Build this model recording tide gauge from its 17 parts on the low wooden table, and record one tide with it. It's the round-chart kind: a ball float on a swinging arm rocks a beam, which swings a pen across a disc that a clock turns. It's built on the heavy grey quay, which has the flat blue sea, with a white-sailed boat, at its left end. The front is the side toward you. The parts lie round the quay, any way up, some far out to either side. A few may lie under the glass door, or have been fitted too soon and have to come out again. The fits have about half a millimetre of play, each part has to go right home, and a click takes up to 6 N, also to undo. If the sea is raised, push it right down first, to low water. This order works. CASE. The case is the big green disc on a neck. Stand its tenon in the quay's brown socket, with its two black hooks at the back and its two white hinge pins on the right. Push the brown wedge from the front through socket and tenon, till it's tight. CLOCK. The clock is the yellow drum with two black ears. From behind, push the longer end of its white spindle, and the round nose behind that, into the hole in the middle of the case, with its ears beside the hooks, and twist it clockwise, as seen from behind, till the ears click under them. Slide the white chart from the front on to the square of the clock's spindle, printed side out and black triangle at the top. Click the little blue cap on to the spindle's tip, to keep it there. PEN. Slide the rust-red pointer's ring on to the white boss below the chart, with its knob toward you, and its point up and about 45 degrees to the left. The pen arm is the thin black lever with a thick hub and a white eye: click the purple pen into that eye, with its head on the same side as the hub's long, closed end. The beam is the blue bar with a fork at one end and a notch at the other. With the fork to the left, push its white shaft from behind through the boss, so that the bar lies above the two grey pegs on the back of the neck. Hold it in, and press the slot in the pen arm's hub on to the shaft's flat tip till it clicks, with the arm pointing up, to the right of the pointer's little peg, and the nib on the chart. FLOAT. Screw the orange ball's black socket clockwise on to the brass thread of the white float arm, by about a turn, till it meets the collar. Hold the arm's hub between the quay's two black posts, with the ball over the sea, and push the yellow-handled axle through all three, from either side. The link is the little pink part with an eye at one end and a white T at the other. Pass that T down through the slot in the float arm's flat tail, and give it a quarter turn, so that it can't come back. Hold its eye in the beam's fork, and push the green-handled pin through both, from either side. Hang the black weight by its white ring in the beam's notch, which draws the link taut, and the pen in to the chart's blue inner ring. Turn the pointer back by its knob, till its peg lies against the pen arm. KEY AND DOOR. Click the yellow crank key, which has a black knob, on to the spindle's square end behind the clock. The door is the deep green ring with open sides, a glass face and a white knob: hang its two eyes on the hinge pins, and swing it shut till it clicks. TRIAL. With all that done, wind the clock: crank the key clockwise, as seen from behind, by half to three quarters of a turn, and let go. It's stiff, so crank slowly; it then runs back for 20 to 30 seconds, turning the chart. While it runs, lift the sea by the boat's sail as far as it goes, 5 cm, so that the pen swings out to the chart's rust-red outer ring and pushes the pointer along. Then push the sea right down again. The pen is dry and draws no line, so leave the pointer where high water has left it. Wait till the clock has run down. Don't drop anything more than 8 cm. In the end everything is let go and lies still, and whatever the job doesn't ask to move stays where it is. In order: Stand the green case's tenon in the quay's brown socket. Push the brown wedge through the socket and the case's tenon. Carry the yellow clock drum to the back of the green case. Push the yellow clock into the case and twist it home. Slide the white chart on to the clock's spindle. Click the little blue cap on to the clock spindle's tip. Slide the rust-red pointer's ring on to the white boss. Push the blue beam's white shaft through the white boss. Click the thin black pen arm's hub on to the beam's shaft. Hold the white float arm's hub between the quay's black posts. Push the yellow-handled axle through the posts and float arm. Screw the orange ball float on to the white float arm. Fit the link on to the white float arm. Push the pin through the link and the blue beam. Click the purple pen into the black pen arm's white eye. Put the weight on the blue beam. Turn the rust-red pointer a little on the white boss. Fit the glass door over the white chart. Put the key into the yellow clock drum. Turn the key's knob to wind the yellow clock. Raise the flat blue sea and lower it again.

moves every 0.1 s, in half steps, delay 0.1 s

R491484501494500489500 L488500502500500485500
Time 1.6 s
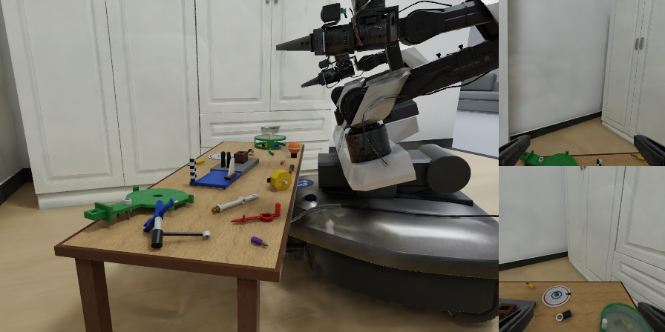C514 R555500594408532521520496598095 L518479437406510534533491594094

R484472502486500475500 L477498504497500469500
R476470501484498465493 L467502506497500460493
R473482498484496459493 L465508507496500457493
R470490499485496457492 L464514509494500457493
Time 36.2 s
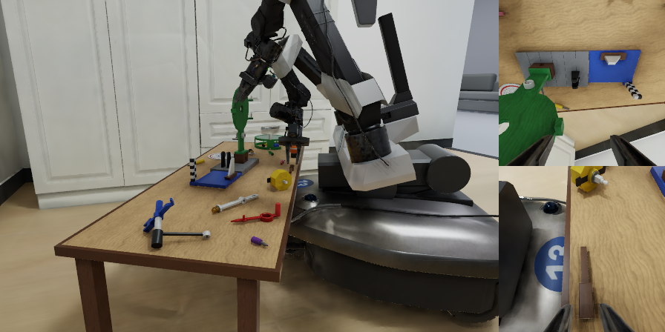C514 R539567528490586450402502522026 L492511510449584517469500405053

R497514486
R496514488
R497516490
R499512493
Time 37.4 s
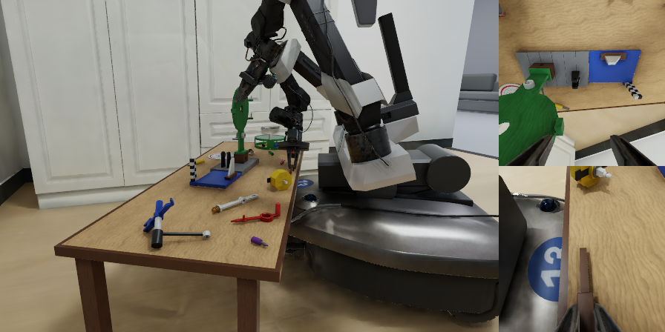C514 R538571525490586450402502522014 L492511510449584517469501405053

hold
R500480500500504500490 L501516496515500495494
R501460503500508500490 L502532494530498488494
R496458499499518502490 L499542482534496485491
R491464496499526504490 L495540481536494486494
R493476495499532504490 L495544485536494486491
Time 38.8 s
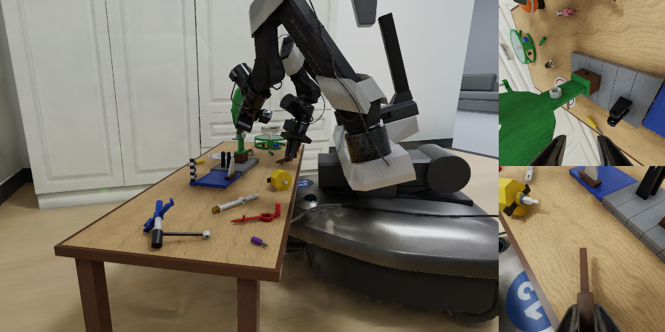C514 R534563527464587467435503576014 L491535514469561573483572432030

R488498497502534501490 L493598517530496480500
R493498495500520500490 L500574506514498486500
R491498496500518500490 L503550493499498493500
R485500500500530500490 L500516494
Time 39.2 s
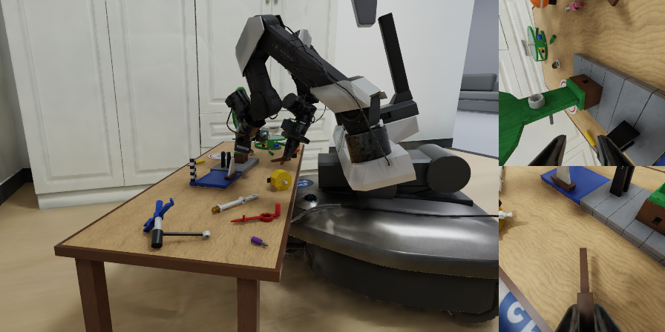C514 R532563527458588475452502588014 L490548518473552581491583445030

R478500500500536500490 L497502497
R478500500502534501490 L497502497
R476502501502534501490 L497502497
R474502500500536500490 L497502497
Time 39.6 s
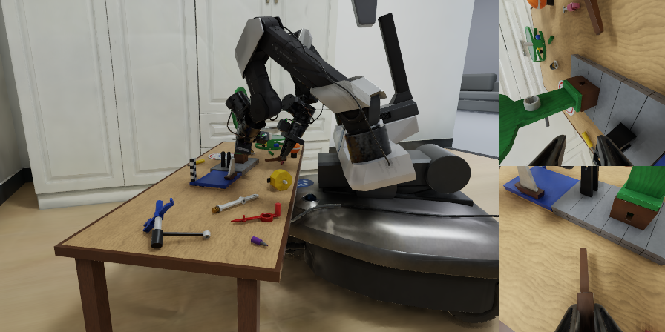C514 R528563528454588487476502597014 L490549518473552581492583444030

R473504504500536500490
R470504505502536501490
R467506508502538501490
R467508508503538499490
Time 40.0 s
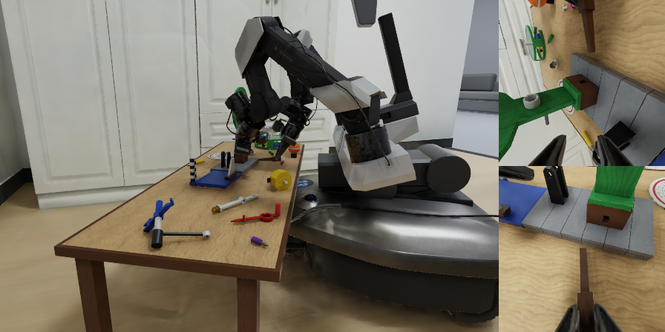C514 R523563529452588500502502600014 L490549517473552581492583444030

R478506506503522499490
R481506505502518501490
R482506508502520501490
R478506506500520500490
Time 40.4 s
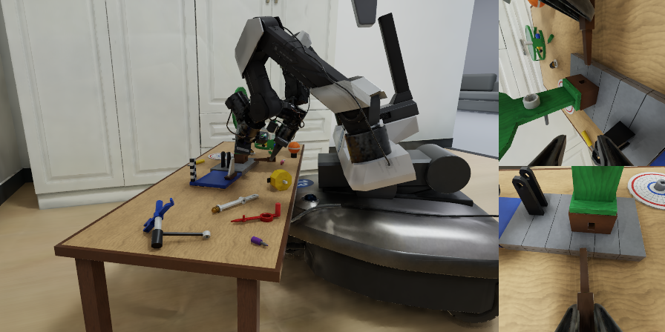C514 R519564530453588509520501598014 L490549517473552581492583444030

R485504505501512498490
R487504506503508499490
R486502507502506501490
R484504507500508500490
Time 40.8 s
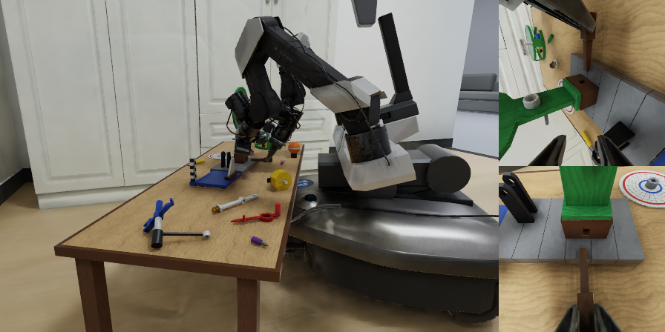C514 R516565530455588513527500596014 L490549517473552581492583444030

R484504509500508500490
R486502507
R493502506
R499502504
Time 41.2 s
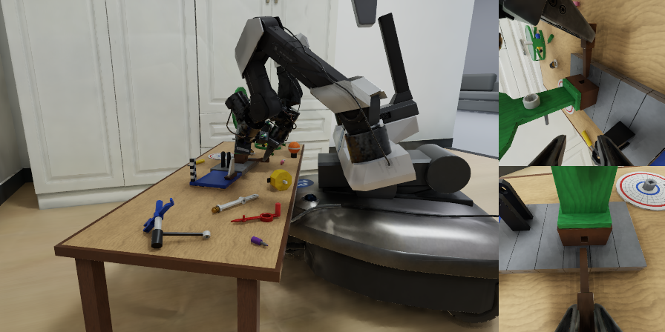C514 R514565531455588514531501595014 L490549517473552581492583444030

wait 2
R497498501501502503490
R496494500503502508490
R496496499501500507490
hold
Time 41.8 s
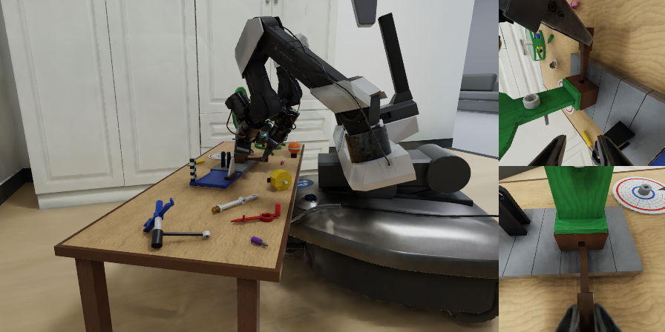C514 R512564532453587516532500595014 L490549517473552581492583444030

hold
hold
hold
hold
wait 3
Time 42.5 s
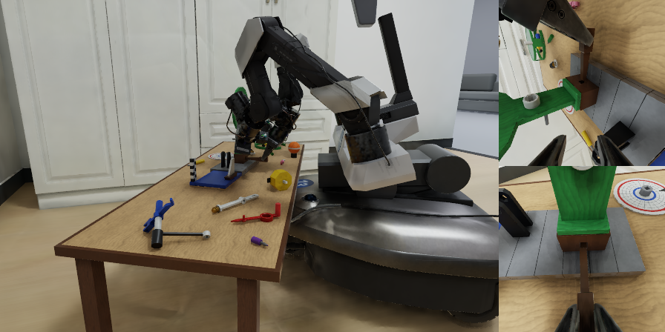C514 R512564532452586515532501595014 L490549517473552581492583444030

R494500504
R489500506
R488500508
R486498507
R486498507
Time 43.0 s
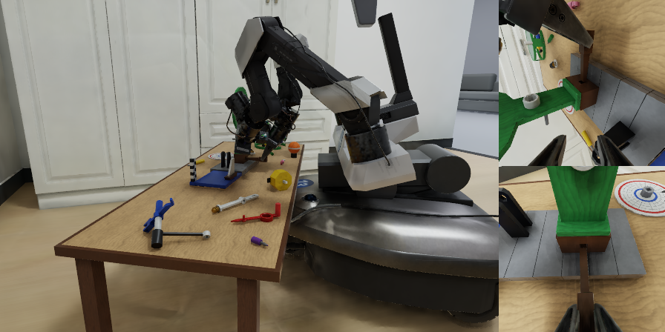C514 R512564532452586516531500595014 L490549517473552581492583444030

R487500506
R484498507
R487498506
R491498505
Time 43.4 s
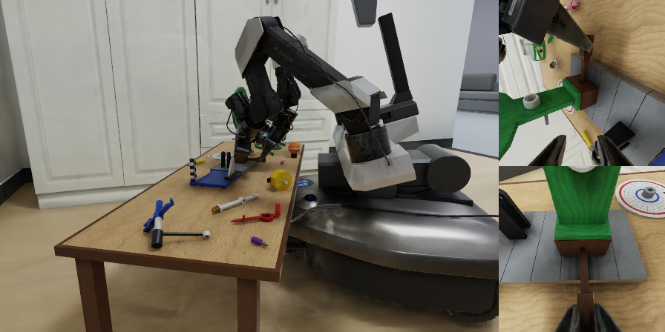C514 R511565533453587515531500595014 L490549517473552581492583444030

R495498502
R494498504
R494498504
R495498502
R495498502
R497498501
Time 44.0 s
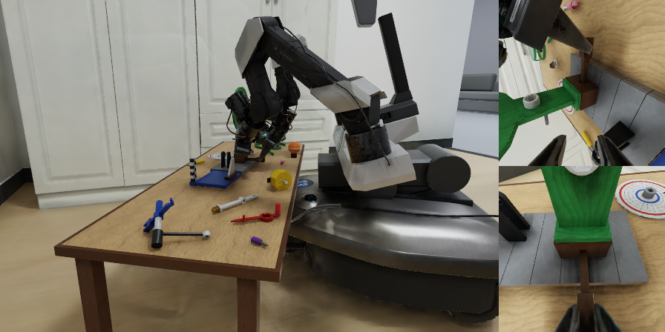C514 R510565533452587515531501595014 L490549517473552581492583444030

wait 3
R497500503
R492500503
R490500504
R490500504
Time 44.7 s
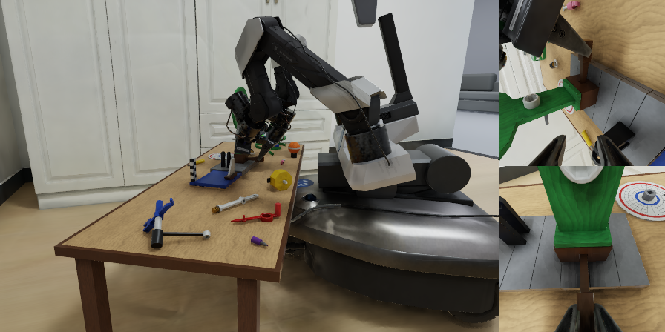C514 R509564533452586515531501595014 L490549517473552581492583444030

R494502504
hold
hold
hold
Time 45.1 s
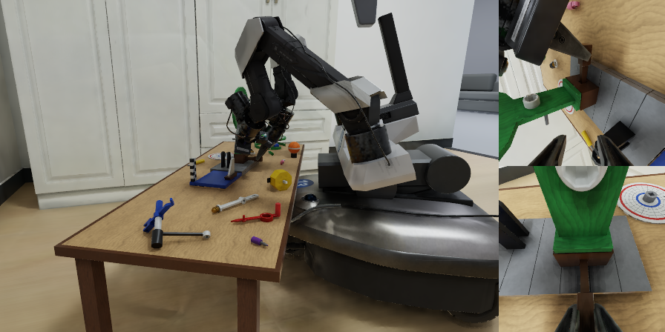C514 R508564534452586515531501595014 L490549517473552581492583444030

R495502502
R492502503
R490502504
R491502505501500498490
R494502504
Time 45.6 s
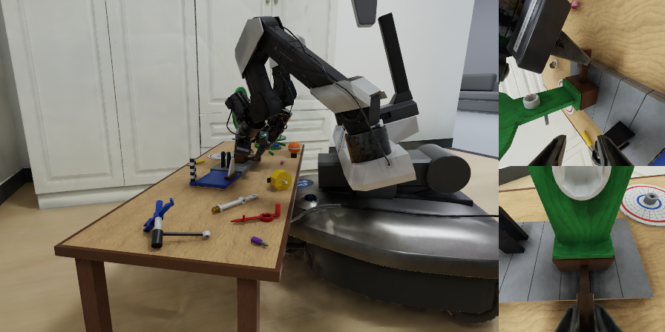C514 R506564534452586515532501595014 L490549517473552581492583444030

hold
hold
R504504501
R504504501
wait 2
R497500501
R492500503
R490502504
